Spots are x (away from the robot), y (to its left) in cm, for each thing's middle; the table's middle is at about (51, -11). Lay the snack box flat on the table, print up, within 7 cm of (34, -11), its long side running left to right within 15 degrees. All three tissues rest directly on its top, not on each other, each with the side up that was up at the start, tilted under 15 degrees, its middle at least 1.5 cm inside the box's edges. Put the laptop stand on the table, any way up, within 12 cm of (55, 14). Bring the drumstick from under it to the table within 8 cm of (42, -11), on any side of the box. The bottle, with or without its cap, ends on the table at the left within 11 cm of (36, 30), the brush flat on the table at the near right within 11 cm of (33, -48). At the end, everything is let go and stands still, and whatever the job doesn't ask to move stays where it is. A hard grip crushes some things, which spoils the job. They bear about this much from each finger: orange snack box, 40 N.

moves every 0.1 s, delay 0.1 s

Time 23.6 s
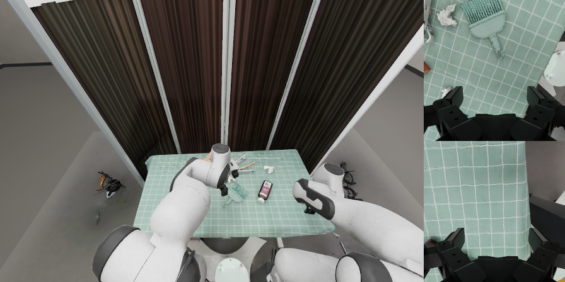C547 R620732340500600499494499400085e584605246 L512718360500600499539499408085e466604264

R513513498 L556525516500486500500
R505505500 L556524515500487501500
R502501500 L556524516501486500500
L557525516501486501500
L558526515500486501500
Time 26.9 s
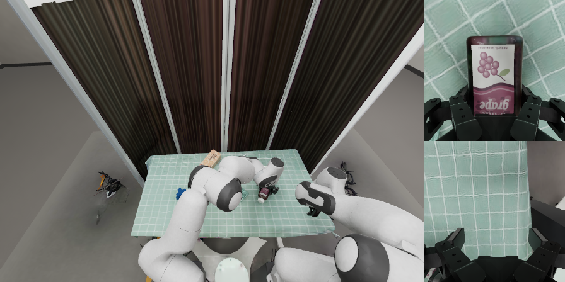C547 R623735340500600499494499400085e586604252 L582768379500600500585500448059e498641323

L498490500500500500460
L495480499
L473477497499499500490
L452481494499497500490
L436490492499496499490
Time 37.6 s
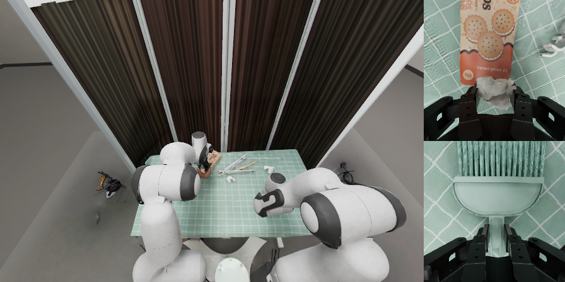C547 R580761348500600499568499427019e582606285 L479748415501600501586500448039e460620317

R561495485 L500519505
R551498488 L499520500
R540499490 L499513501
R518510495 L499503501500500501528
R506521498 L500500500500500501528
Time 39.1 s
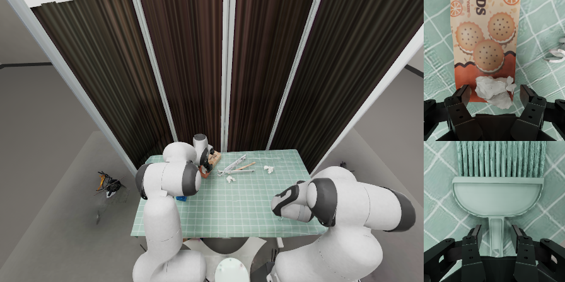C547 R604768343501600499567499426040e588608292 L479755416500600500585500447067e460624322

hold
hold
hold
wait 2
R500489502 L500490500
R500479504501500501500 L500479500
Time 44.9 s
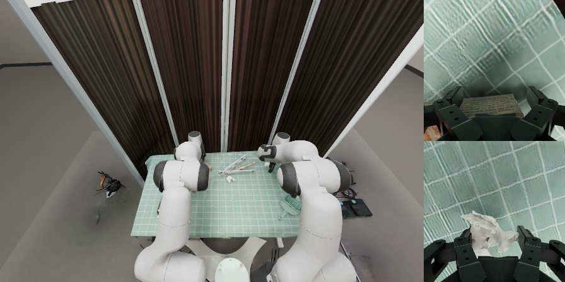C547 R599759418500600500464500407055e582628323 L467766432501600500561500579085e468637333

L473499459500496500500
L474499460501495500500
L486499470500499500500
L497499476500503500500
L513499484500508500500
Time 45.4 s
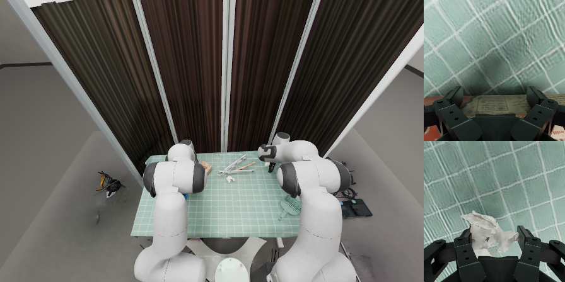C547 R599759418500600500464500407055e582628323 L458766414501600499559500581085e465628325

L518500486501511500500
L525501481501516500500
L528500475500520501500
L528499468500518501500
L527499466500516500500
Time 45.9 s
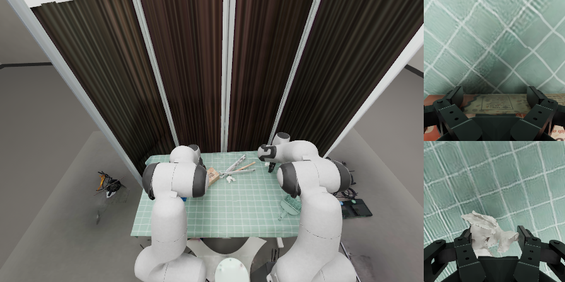C547 R599759418500600500464500407055e582628323 L471766402500600500580500559085e467623319

L522500462500507500500
L519500460500498500500
L523499462
L527499465
L532500472501507500500
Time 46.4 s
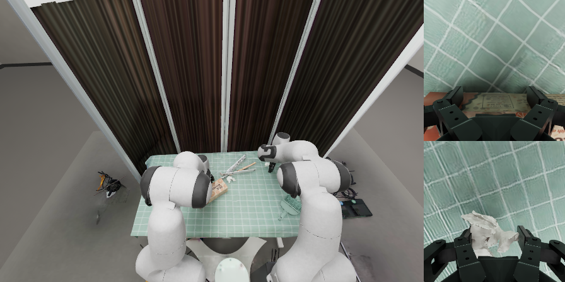C547 R599759418500600500464500407055e582628323 L484766382501600499583500556085e471617310

L536500477501515500500
L538499479500521500500
L537499479500524501500
L533499477500524501500
L528500476500523500500
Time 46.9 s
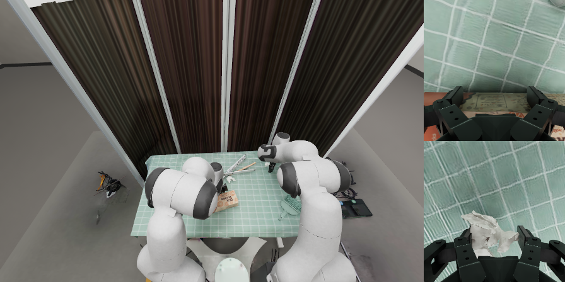C547 R599759418500600500464500407055e582628323 L504766370500600500598500519085e475614305

L518500483500516500500
L509500491500509500500
L503500498500504500500
hold
hold
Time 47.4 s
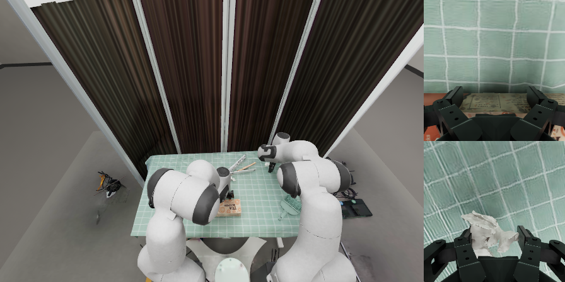C547 R599759418500600500464500407055e582628323 L509766364500600500600500502085e476613302

hold
L500491504
L500482508
L501467509500501501460
L502459508499501501460
L510468523499509501460
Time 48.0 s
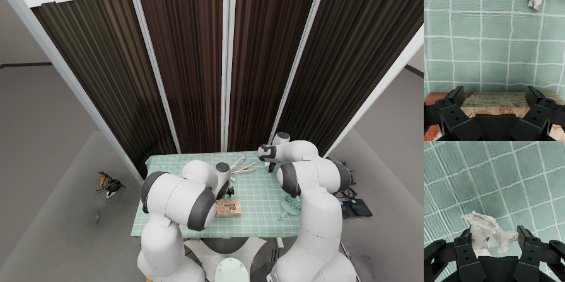C547 R599759418500600500464500407055e582628323 L510754368500600500600500501073e474612300

L517483539500518501469
L522495554500521500478
L523496556499522501487
L523490556499522501500
L524490556499522501500
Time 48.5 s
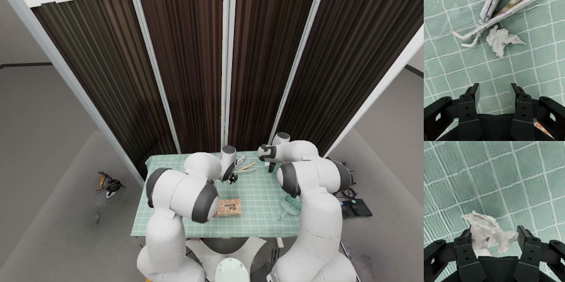C547 R599759418500600500464500407055e582628323 L520747393500600501593500462042e476617307

L523493556499521500500
L522493557499521500500
L522491556499522501500
L523491554499521501500
L519499544499517501500
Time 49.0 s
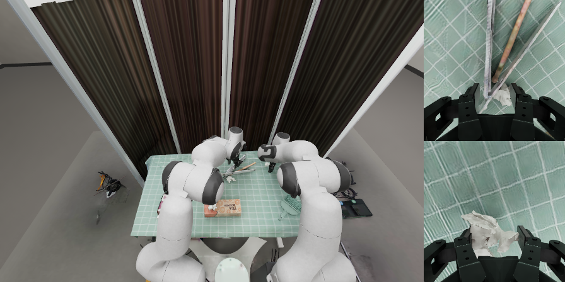C547 R599759418500600500464500407055e582628323 L532742421500600500570500428042e481630323

L513507535500513500500
L506514517500507500500
L502514506
L500508500
L500502502
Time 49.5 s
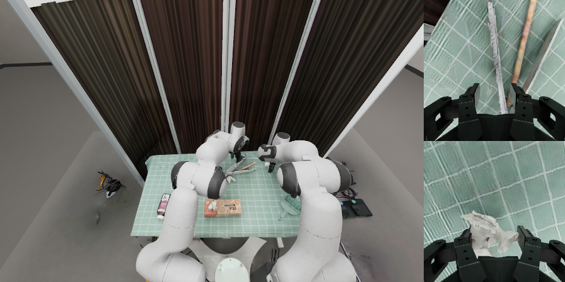C547 R599759418500600500464500407055e582628323 L535747430501600500561499420042e483641331

hold
hold
hold
hold
hold
hold
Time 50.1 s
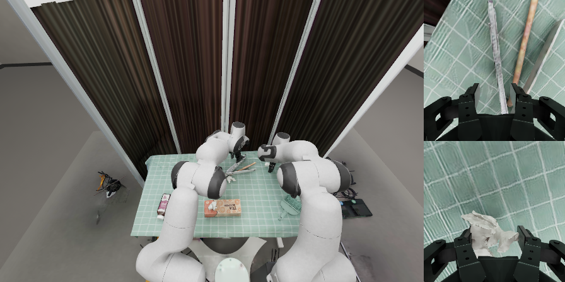C547 R599759418500600500464500407055e582628323 L535747430500600500560500420042e484641331

hold
hold
L503503498500495501500
L505506496500491501500
L506518495500492501500
L504528497500493501500
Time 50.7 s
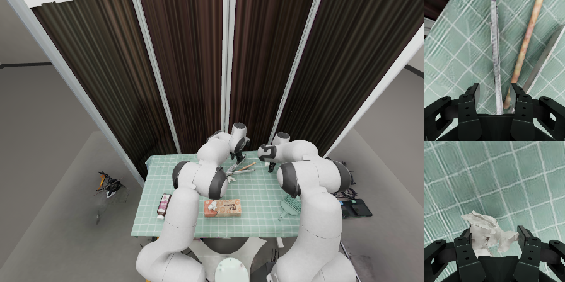C547 R599759418500600500464500407055e582628323 L537750429499600499568500427042e485643332

L501532499500496500500
L501527501
L501515501
L500510501
L501505501500500500460
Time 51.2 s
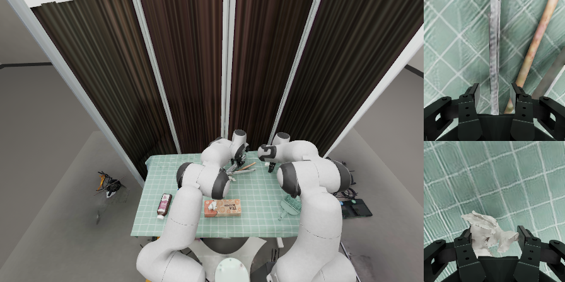C547 R599759418500600500464500407055e582628323 L537762429499600499571500429042e487648334

L500502501500500500460
L500500501500500500461
L500500500500500500470
L500500499500500500479
L500500499500500500487
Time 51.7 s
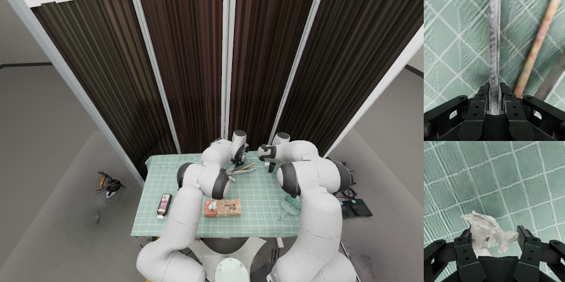C547 R599759418500600500464500407055e582628323 L537763429498600499571501429013e487648334

L500500499500500500487
R505492494 L500490499500500499487
R510485488 L500480499
R518473477 L488467498501501499490
R522467472 L476462495
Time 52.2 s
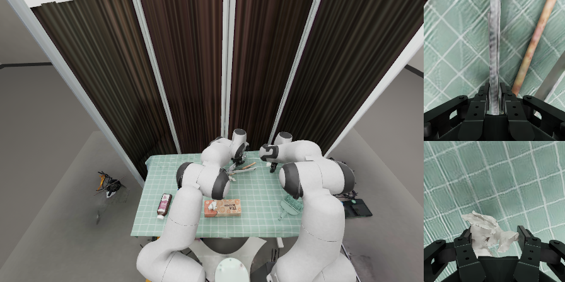C547 R603753414500600500464500407055e583624319 L537756429499600500570501429013e485644332

R516474477 L455477489500502499490
R509485486 L443493486500503499490
R501499496 L437504485500503499490
R501502500 L439502486500503499490
L442496486500503499490
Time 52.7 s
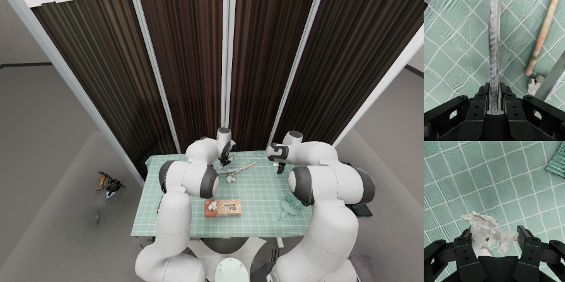C547 R608745407500600500464500407055e585618311 L507750422500600499567500426013e474630325

L442497486501503499490
L440500486501503499490
L441502486501503500490
L443505487500503500490
L444507487500503500490
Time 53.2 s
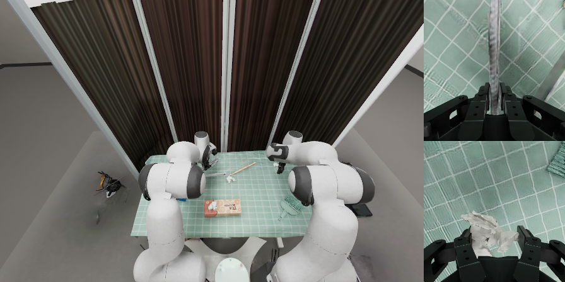C547 R608745407500600500464500407055e585618311 L475751415500600500563500422013e463622319

L455511490
L465513492501502499490
L487517496
L498521500
L503518502
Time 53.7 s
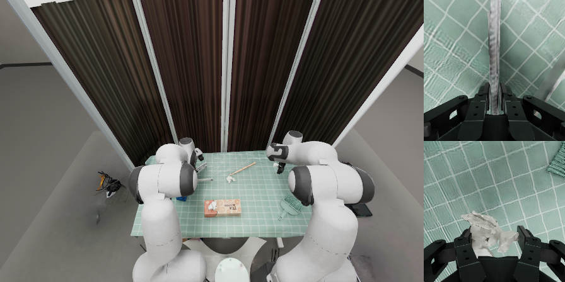C547 R608745407500600500464500407055e585618311 L460759411501600500561499421013e457622319

L502511503
L500502502500500500525
L500500502500500500525
L500500501500500500525
L500500501500500500516
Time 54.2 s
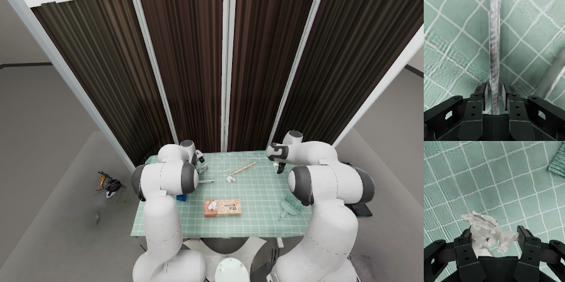C547 R608745407500600500464500407055e585618311 L460762411501600500561499421031e458624322

L500500500500500500508
hold
hold
R491500493500498500500 L500492500
R482500486500497500500 L500483500
R464500471500495499500 L491463498
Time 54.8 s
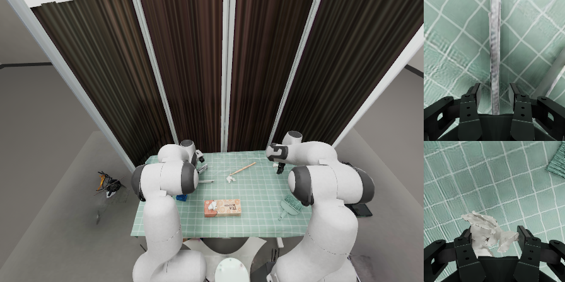C547 R604746405500600499466499406055e584616308 L460760412501600500561500421038e457622319

R453499462501494499500 L483451495500500501500
R447500457501493499500 L465455490500500501540
R450500459501493500500 L454468488499501501540
R452500460500493500500 L454480489499501500540
R451500460501493499500 L462481492500500499536
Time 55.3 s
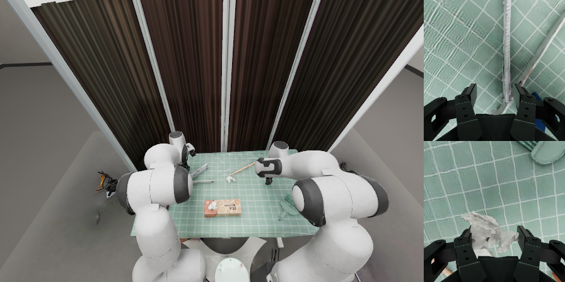C547 R578746384500600499479499402055e580609295 L442740408499600499561500421058e454615309

R449500459501493499500 L480484494500500499527
R450500459501493500500 L488491495500500500518
R451500460501493500500 L496498498500500500510
R450500460501493499500
R450500459501493499500
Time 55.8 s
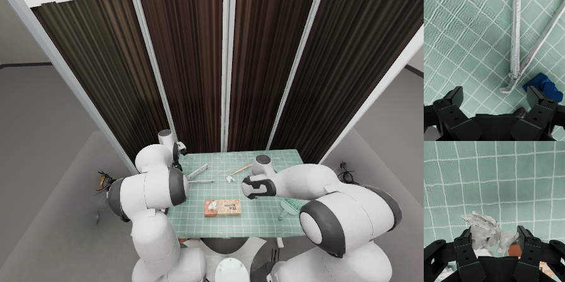C547 R551746363500600499494499400055e577605282 L435736406500600499561500421085e452613305

R450500461501494500500
R461502469501495500500
R468505474500495500500
R485514488
R495522496
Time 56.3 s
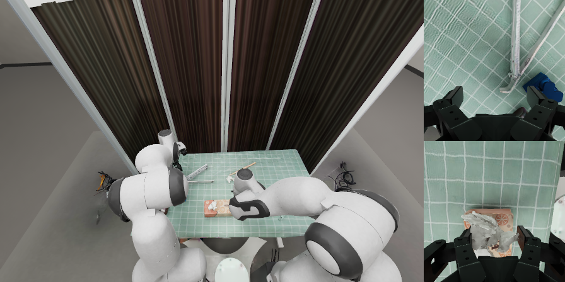C547 R532748347501600499503499400055e574605278 L435735406500600500561500421085e452613305

R502521502
R502514501
R500503501501500500528
R500500500501500500528
R500500500501500500524
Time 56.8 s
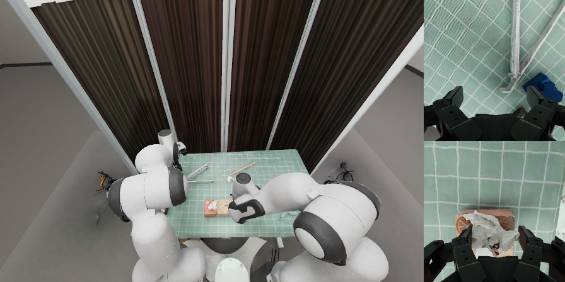C547 R532755347500600499503499400067e572606283 L435735406500600500561500421085e452613305

R501500500501500500516
R501501500501500500507
hold
hold
hold
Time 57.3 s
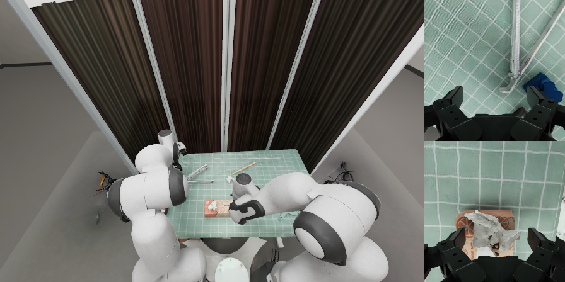C547 R532755347500600500503500400083e572606282 L435735406500600500561500421085e452613305

hold
R500489500
R500478501
R499470513499507500491
R497470524499513500491
R495486546499522500494
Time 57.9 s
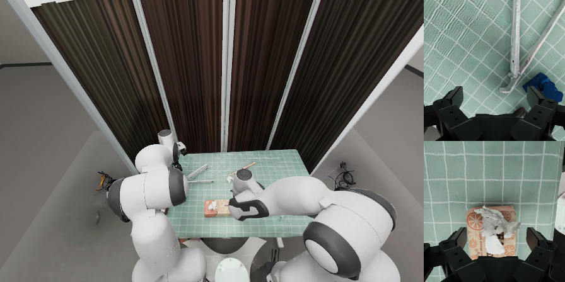C547 R532744353500600501493501400073e574606281 L435735406500600500561500421085e452613305

R494498558499530500500
R494509566499531500500
R493509565499530499500
R492507562499530499500
R492509562499530499500
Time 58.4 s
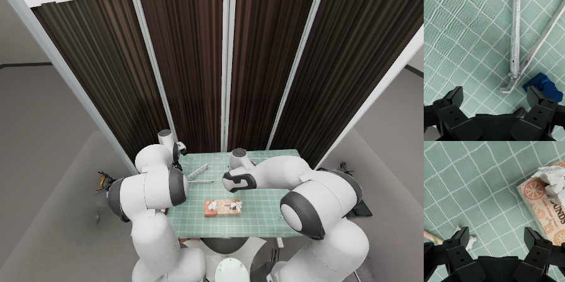C547 R528746385500600500438500421073e568613299 L435735406500600500561500421085e452613305

R494516552499525500500
R495519541499520500500
R496518519500510500500
R497515507
R499508498
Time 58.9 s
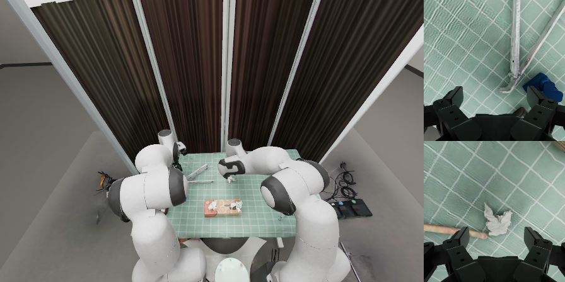C547 R526755402500600500418500442073e562623314 L435735406500600500561500421085e452613305

hold
R500498501
hold
hold
hold
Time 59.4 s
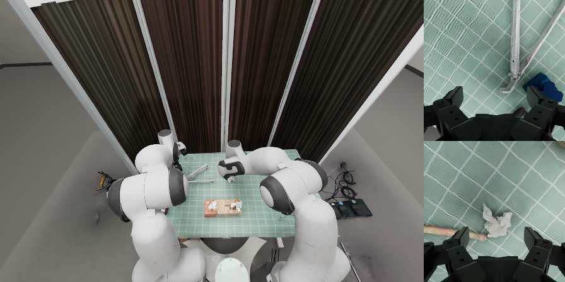C547 R526756402500600500418500442073e562624315 L435735406500600500561500421085e452613305

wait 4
R498509500500501500500
R497517500500503500500
R497526501
R498527503
R499520503
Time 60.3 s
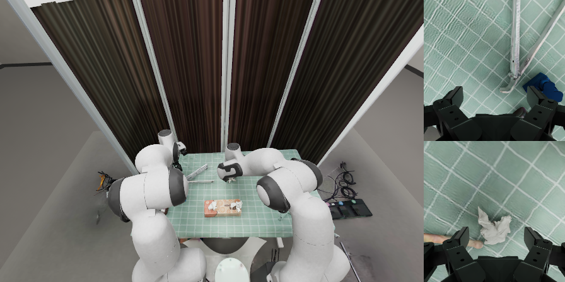C547 R526764402500600499417500444073e560627317 L435735406500600500561500421085e452613305

R499513502
R499505501500500500464
R499502501500500500464
R499501501500500500467
R500501500500500500476
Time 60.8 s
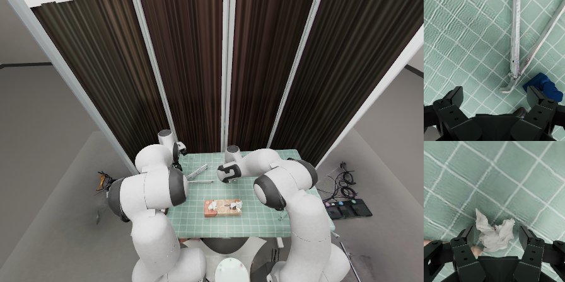C547 R525767402500600500417500444052e559630320 L435735406500600500561500421085e452613305

R500501500500500500486
R500501500500500500495
R500490500
R500478501
R500471500
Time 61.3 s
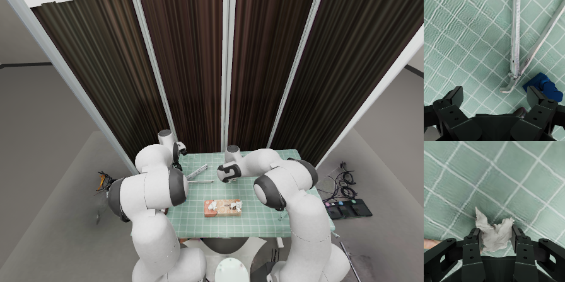C547 R525764403500600500417500444037e559629319 L435735406500600500561500421085e452613305

R501475498
R501491498
hold
hold
hold
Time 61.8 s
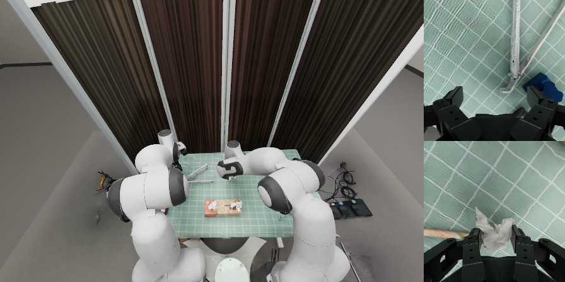C547 R525758402500600499417500444037e561624314 L435735406500600500561500421085e452613305

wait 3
R498496490500494500500
R494493480500489500500
R487485458500480501500
R484480445501472501500
R483477438501470500500
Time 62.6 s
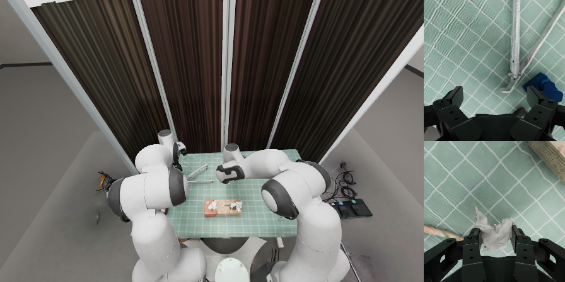C547 R520753388500600499437500422037e563618306 L435735406500600500561500421085e452613305

R484478439500470500500
R484479442500470500500
R484480441500470501500
R486482446500473501500
R487486452499476501500
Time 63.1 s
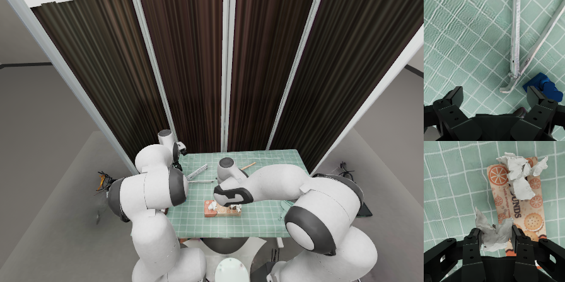C547 R512741357500600501490501401037e567608288 L435735406500600500561500421085e452613305

R493507473499486500500
R497526489500496500500
R501535500
R500530502
R500516502
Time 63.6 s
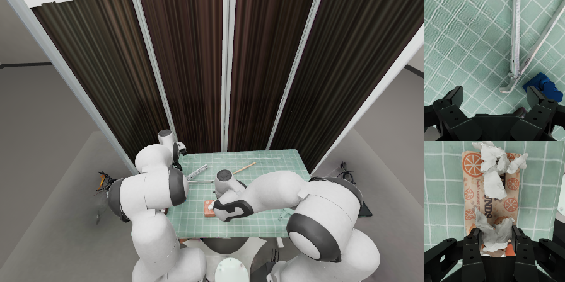C547 R510752349500600500502500400037e566608286 L435735406500600500561500421085e452613305

R500510501
R500506500500500500528
R500503501500500500528
R500500501500500500524
R500500501500500500516
